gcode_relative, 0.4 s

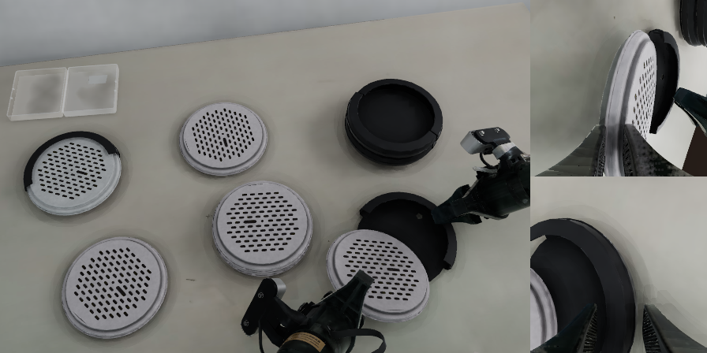R 294 -354 34, 17 55 -82, 29 -82 -49, 33. L 173 -165 71, 53 -55 -64, 42 -49 77, 14. Camera 7 -28 709, 50 -8 -86, -16 -99 0

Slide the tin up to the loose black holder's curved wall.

T1 G91 G1 X0.2 Y0.6 Z0.1 A0.0 B0.0 C0.0 S33.9
T2 G91 G1 X11.9 Y-13.3 Z-27.2 A0.0 B0.3 C0.2 S27.4
